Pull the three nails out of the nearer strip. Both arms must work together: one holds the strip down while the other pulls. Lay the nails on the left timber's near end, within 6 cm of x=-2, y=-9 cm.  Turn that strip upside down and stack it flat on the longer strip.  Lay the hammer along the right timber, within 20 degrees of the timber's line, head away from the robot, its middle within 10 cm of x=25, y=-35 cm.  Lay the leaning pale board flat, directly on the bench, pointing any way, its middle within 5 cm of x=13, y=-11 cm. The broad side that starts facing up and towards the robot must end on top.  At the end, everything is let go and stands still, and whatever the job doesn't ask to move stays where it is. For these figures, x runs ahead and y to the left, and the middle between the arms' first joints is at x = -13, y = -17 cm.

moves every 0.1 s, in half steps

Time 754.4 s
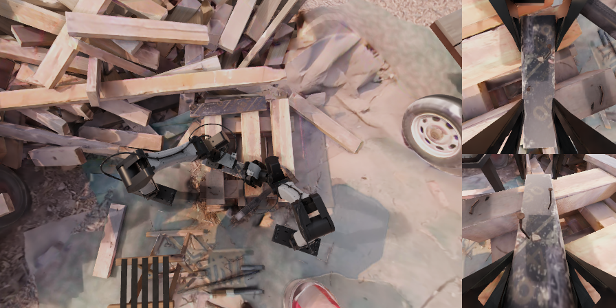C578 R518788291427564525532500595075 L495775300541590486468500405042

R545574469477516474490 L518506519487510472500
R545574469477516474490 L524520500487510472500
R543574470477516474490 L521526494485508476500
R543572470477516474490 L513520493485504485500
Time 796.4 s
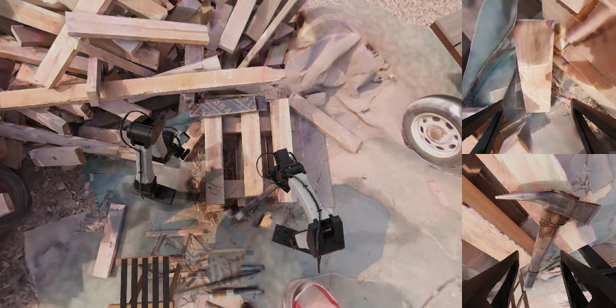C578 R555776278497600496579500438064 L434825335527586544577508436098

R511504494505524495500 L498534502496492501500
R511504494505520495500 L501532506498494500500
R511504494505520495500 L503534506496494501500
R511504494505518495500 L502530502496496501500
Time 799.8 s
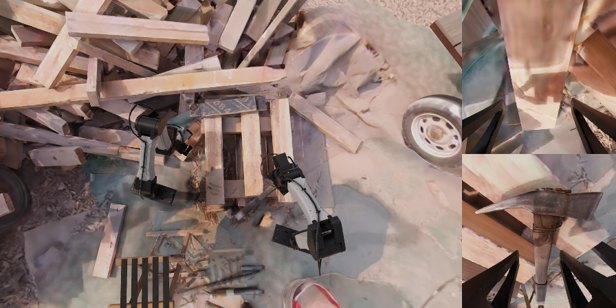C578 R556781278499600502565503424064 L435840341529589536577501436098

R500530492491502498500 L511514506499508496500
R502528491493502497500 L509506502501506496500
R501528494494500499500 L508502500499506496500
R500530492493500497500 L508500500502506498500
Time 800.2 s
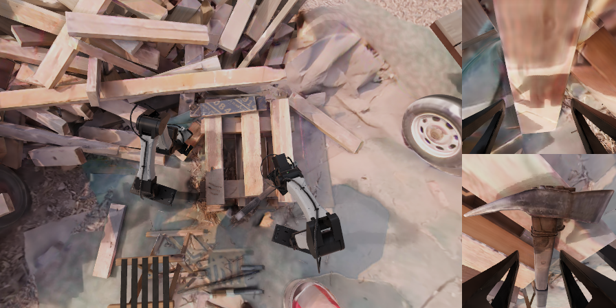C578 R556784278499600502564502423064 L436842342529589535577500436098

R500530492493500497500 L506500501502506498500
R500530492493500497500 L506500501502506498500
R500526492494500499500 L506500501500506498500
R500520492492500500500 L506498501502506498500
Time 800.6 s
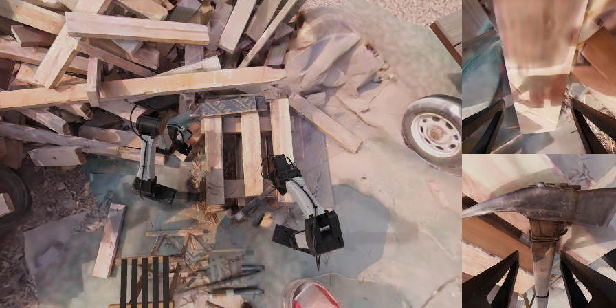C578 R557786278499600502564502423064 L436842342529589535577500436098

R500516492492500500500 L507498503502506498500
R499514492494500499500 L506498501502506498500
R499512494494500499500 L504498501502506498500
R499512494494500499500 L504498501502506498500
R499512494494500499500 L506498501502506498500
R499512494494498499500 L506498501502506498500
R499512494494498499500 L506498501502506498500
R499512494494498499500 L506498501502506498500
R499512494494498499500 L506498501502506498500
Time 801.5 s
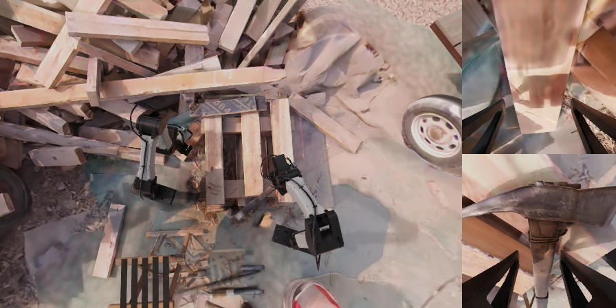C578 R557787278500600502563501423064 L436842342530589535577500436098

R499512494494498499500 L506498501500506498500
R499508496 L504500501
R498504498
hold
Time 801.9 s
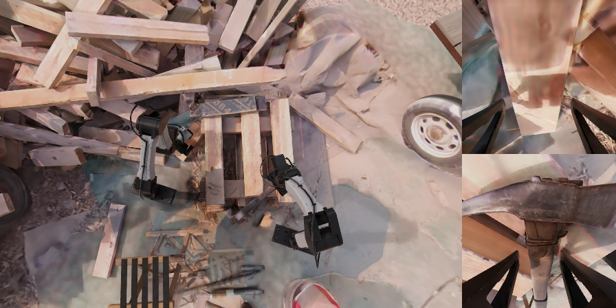C578 R557788277500600500563500423064 L437842342531588535575499434098

hold
hold
L501504504
L501510508
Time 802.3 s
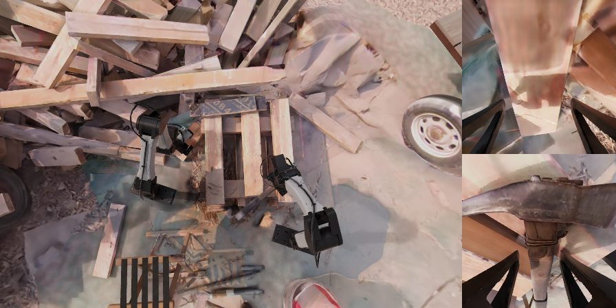C578 R557788277500600499563499423064 L437842342531588534575499434098

L503514507
L501516504
L502516502
L503516504
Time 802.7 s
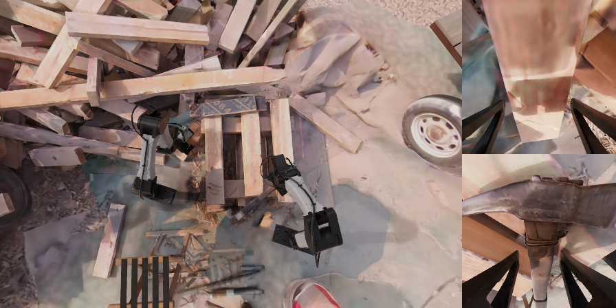C578 R557788277500600499564499423064 L437845344532588535575499434098

L505516503
L503516506
L505516505
L507516505
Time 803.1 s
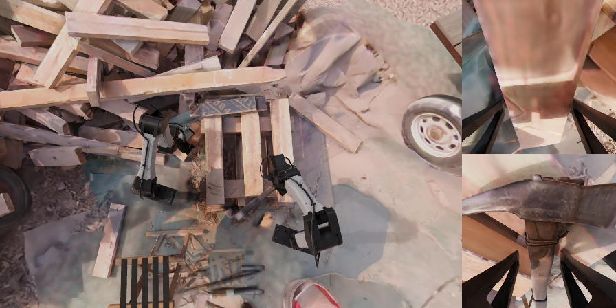C578 R557788277500600499564499423064 L438847345532588534575499433098

L507516505
L507516505
L505516503
L505516503
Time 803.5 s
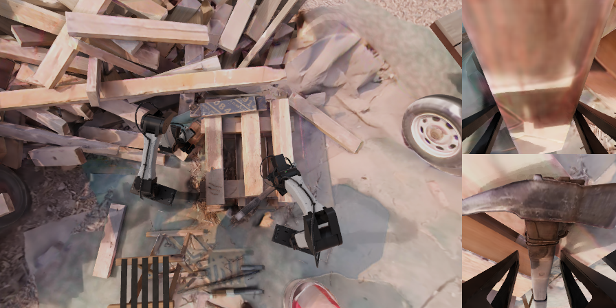C578 R557788277500600499564499423064 L439849346532588534574499433098

L505518505
L505516505
L503512504
L500506502
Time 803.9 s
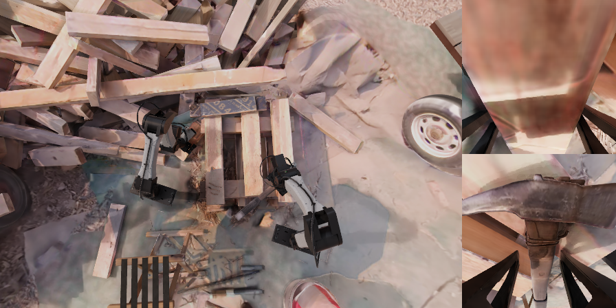C578 R557788277500600499564499423064 L439851346533588534574499432098

L500500500500500500500
hold
L500498500
L500496498
L500496498
L499494496
L499492496
L499490494
L499490494
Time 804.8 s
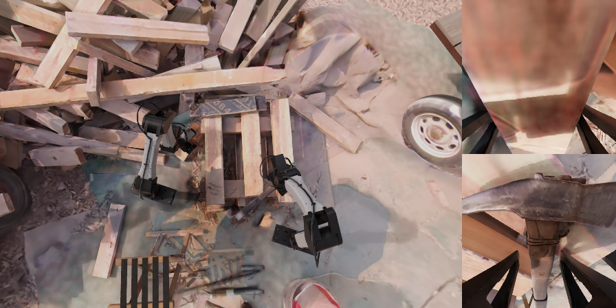C578 R557788277500600499564499423064 L439851346533588534574499432098

L499490494
L499490496
L500490498
L500490502
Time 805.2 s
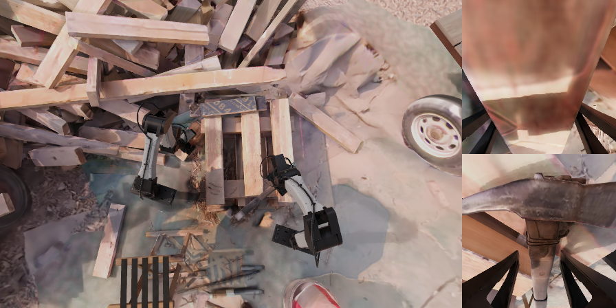C578 R557788277500600499564499423064 L439852345532589533574498432098

L501488506
L501488504
R500500500500500500460 L501488504502500500460
R500500500500500500460 L501488506502500500460
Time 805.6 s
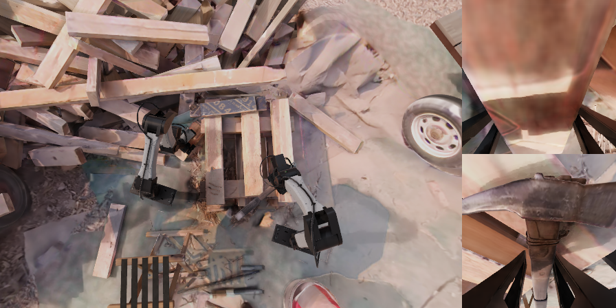C578 R557788277500600499564499423037 L439852345532589533574498432090

R500500500500500500460 L501488506502500500460
R499500504502500500469 L501488506502500500460
R499500504502500502469 L501488506502500500460
R498500502502500502469 L501488506
R498482502 L497476494502496502490
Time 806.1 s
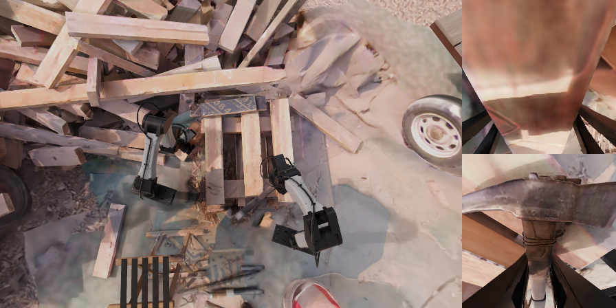C578 R557788276501600498564498423031 L439852345532589533574498432090

R498466502 L491466483503490504490
R499448506 L489462476510476508490
R496432513506500501490 L492464481518462511490
R497418525513496502490 L489458474512462510490
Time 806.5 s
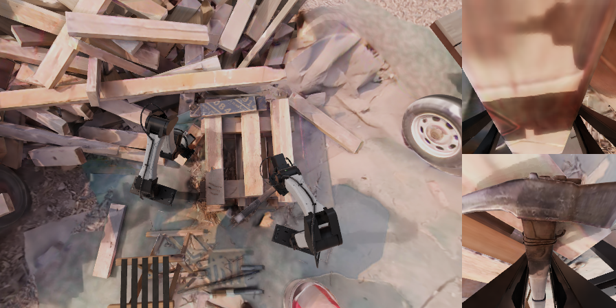C578 R557786274500600492564493423031 L438849338526589536577503436090

R497408529517492503490 L473456456502464510490
R499422527519492503490 L470462469500470508490
R500416524516484501490 L475446476501476506490
R502406520514476501490 L479428477501480504490
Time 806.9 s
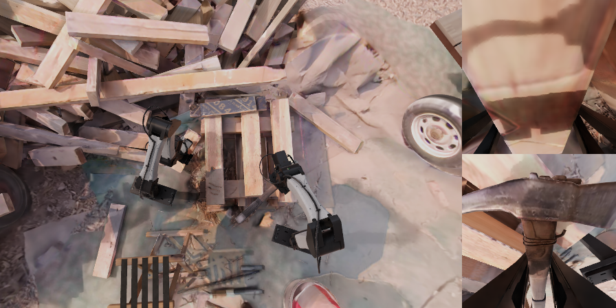C578 R556776275500600492568494427031 L434843327516592534584505446090

R503410528514474501490 L486408482502484502490
R504420542519474503490 L492404491504486501490
R508434543517476503490 L498402502508488500490
R510448531514482499490 L503424514512490498490
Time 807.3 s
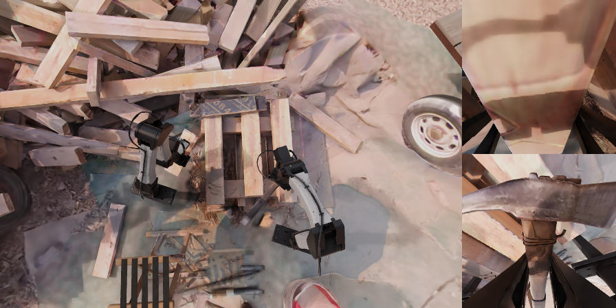C578 R556767279499600495577498436031 L432829322514594532586504449090

R515462538512484500490 L503426516510490498490
R519472545510484498490 L499424506506492499490
R523476557508482499490 L502406510508492499490
R519476545508484499490 L506422521514492497490
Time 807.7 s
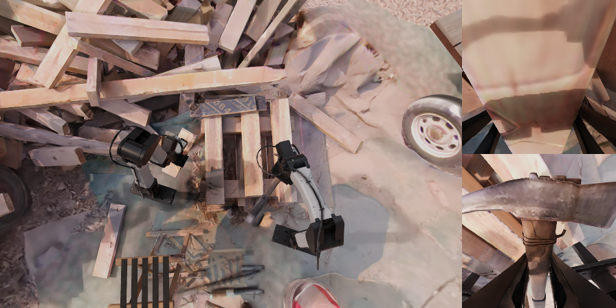C578 R557766284499600496582499442031 L432817319514595530587503450090

R519476547508482499490 L508422523514492497490
R520476551508482499490 L504422511508492499490
R522478561510480498490 L507408513508490499490
R521478549510484498490 L512420532515492495490
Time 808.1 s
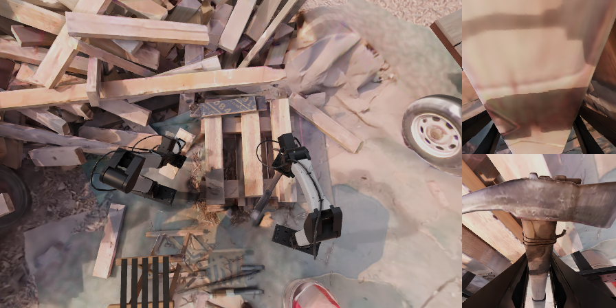C578 R558766291499600496587499450031 L431806315512596526587502451090

R521478549510482498490 L520416543516496497490
R522476555510482498490 L524408542510502498490
R524478565510480498490 L528394540508506499490
R525478569510478498490 L535386546508514499490
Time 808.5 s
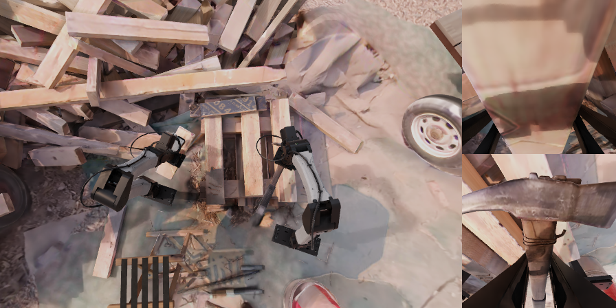C578 R560767298498600496590500457031 L432797314511597521586501450090

R527478568509476496490 L539386546506522499490
R526476564510476498490 L542394541504528499490
R527474568509476496490 L551398535502532500490
R530472572509474496490 L558398530500536500490
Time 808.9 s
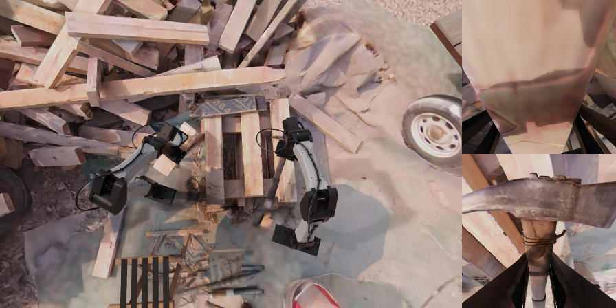C578 R562768308498600495595500469031 L436781315509599511578500438090

R527472566512478498490 L557416530500532498490
R528474564512478498490 L568432524502532500490
R530472562509478496490 L578444514502532502490
R528472564509478496490 L581448509502532502490
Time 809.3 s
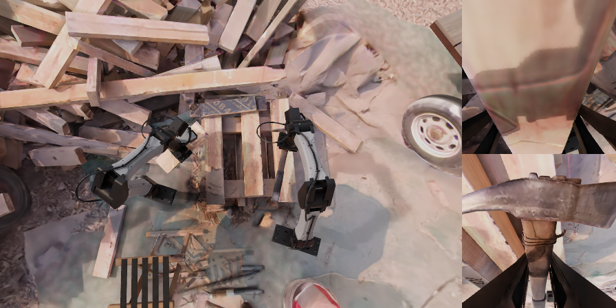C578 R564769316498600495598501478031 L444773315508600505567498426090

R525480558512478498490 L585458510504528499490
R524484552512478498490 L589470508506528499490
R523488549509478496490 L596478502506528501490
R522482539509484496490 L572480507506518501490
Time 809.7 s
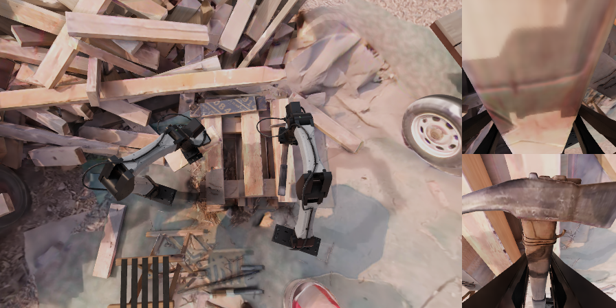C578 R566772324498600495599501489031 L457770313507600501552497415090

R518490533509484496490 L575480508506516501490
R518496529511482496490 L579480508506516501490
R518506533512482498490 L596482502506522501490
R518500529511486496490 L574484506506514499490
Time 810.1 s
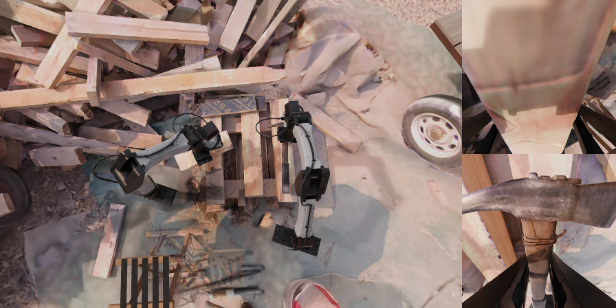C578 R566778327498600495600502499031 L470770311504600499539497408090

R518496521509490496490 L574484506506514499490
R518492519509492496490 L582484503506518501490
R516492521512494498490 L600484500506522499490
R517492515507496497490 L580484501508518499490
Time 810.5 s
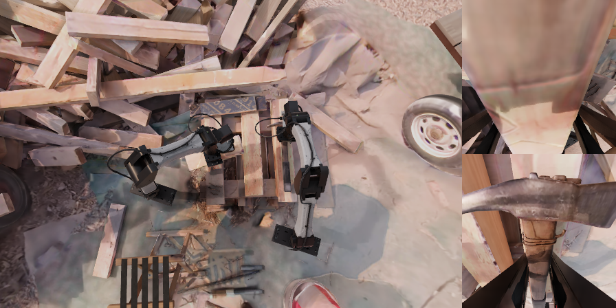C578 R566781330498600496600502504031 L482770309502600497529497404090

R518496509506498497490 L574496502506518499490
R517498505 L578508502506520499490
R518498507506502497490 L586516500506522499490
R517498505506502497490 L563530500506516499490
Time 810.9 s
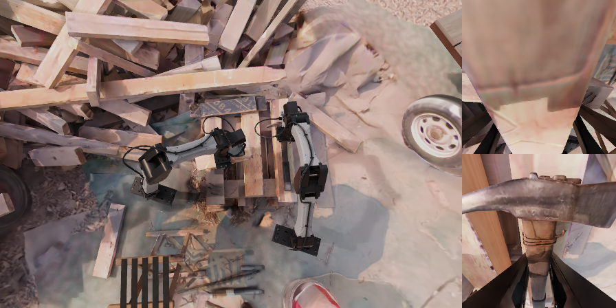C578 R566784330498600497600502505031 L492774306499600496519496402090

R517500503 L542534506507508495490
R518498501 L527534511507504495490
R518494501 L514534508506502499490
R517490503 L500538500
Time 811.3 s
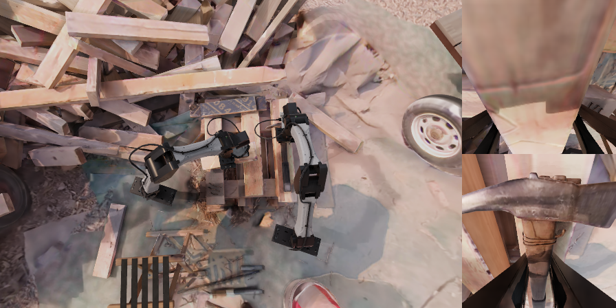C578 R566786330498600496600502505031 L497780307502600497517497401090

R517488505506502497490 L500530500
R517492505506502497490 L500524500
R517494505506502497490 L503520504
R517494505 L503522504
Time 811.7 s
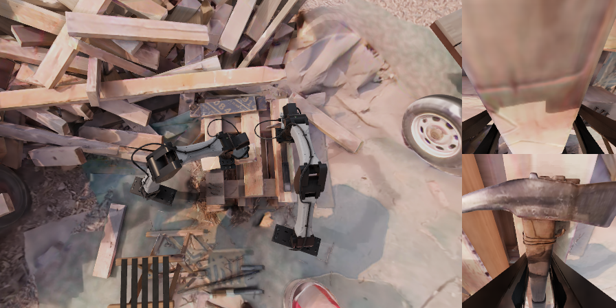C578 R566787330498600497600502505031 L496783307502600497516497401090

R517494505 L500522502
R517496505 L500524502
R517498505 L500522502
R517498505 L500516502
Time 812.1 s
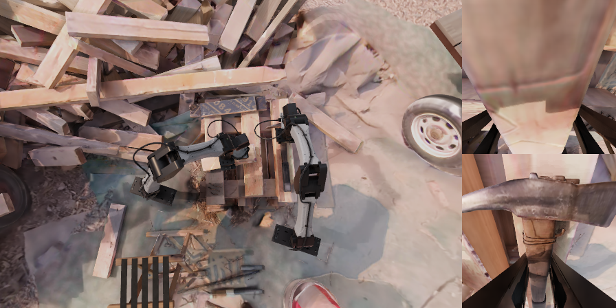C578 R566787330498600497600502505031 L496786307502600497516497401090

R517498505 L500510502
R517498505 L503506504
R517498505 L503504504
R517498505 L503504504
R517498505 L503504504
R517498505 L503504504
R517498505 L503504504
R517498505 L503504504
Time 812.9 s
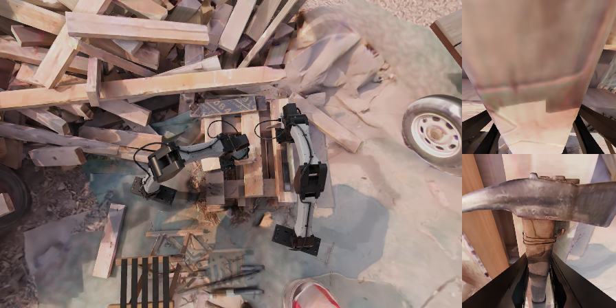C578 R566787330498600497600502505031 L496787307501600498516498401090

R517498503 L501504504
R517498505
R517498505
R517498505
R517498505
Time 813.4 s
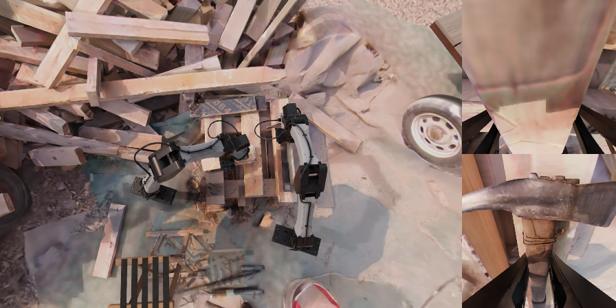C578 R566787330498600497600502505031 L496787307501600498516498401090

R517498505504502497531 L502500502502498500514
R517498505504502497531 L500500500500498500509
R516498501503502495524 L500500500500500500508
R518498497
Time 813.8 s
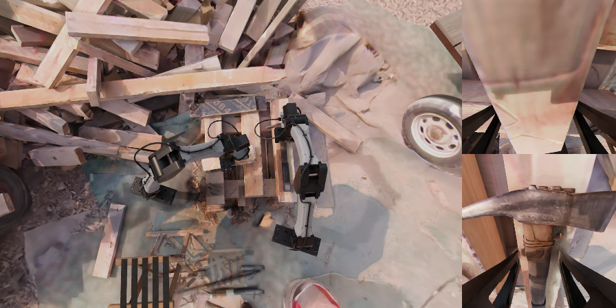C578 R566787331498600499600502505061 L497787307501600499516498401098

R517498495
R517498493
R517466491 L498472498
R516436489 L498444498
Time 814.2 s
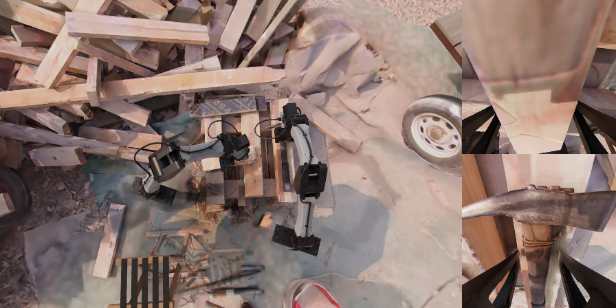C578 R566787331499600499600501505061 L496787307500600498516498401098

R520408486504502497500 L496418501
R524390489512502498500 L505398507506498489500
R532384474528502499500 L495386507509498474500
R538382464543502500500 L483386505511498463500
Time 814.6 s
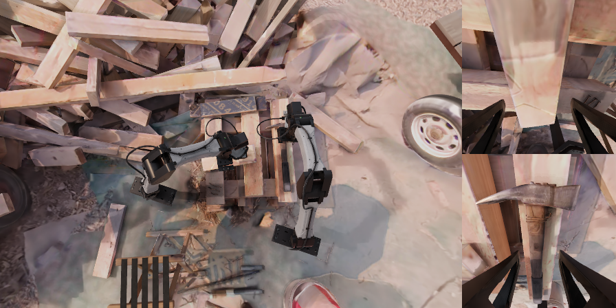C578 R568774328498600505600502505061 L494774306503600499516499401098

R543392437545502500500 L453392499511500461500
R546408420540502499500 L434408496507500462500
R535448436522500498500 L451444497501500475500
R521480459506500499500 L475474495498502488500
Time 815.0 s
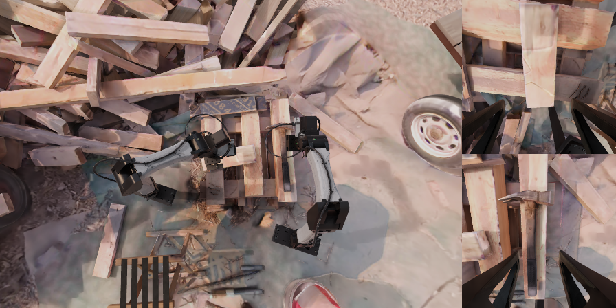C578 R573759320498596527600501504061 L486759306521598506517503401098

R513504481 L491500494495502497500
R511512484 L493506495
R512510486 L493504497
R512510486 L495502497
R514510485 L495502497
R512510486 L493502497
R512510486 L495502497
R512508486 L493502497
R512508486 L495502497
R512510486 L495502497
R512508486 L495502497
R512510486 L495500497
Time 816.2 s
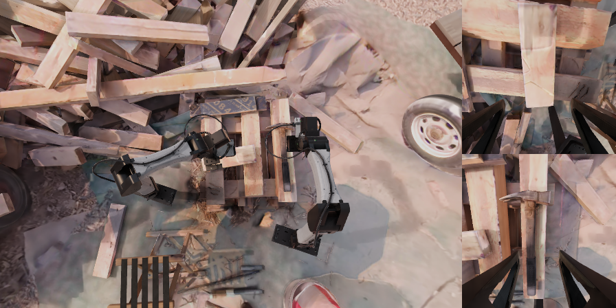C578 R573758319498596528600501505061 L486759306521598506516502401098

R512508486 L495500497
R512508486 L496500499
R512510486 L494500499
R512510486 L494500499
R512508486 L494500501
R512508486 L494498501
R512510486 L496498501
R512510486 L496498501
R512510486 L496498501
R514508485 L496498501
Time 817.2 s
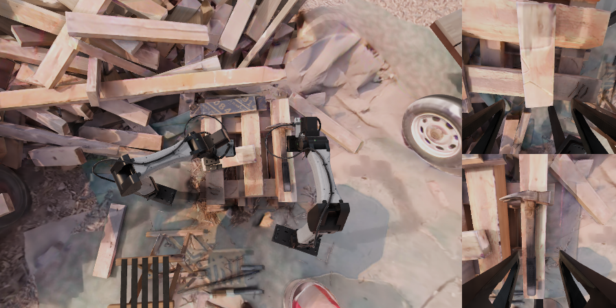C578 R573758319498596528600501505061 L486760305522598505516502401098

R514510485 L496498501
R510504488 L496500499
R508502490 L496500499
R506502491
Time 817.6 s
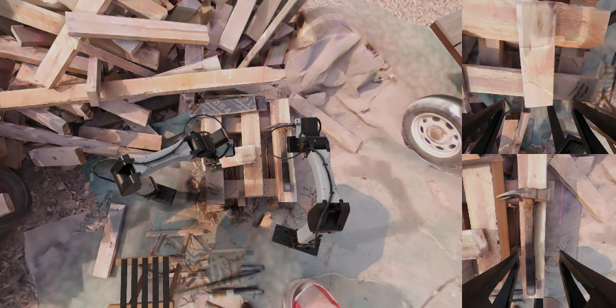C578 R574759319498596526600501505061 L485760305521598504516501401098

R506500491 L500496500
R506500491 L500496500
R507500493 L500496500
R507500493 L500496500
R507500493 L500496500
R507500493 L500496500
R507500493 L500496500
R507500493
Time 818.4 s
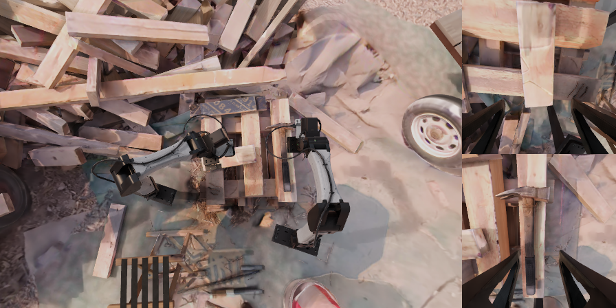C578 R574760318498597526600501505061 L485760305522597504516501401098

R505498495
R502494498
R502494498
R502494498
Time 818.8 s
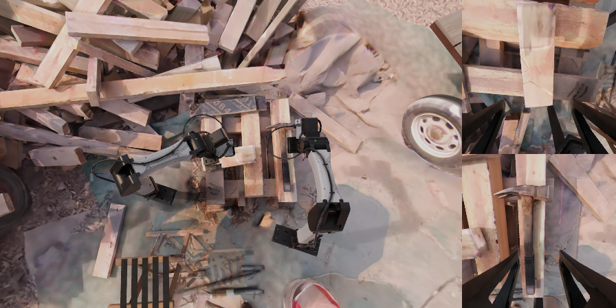C578 R574760318498597525600501504061 L485760305522597504516501401098

done
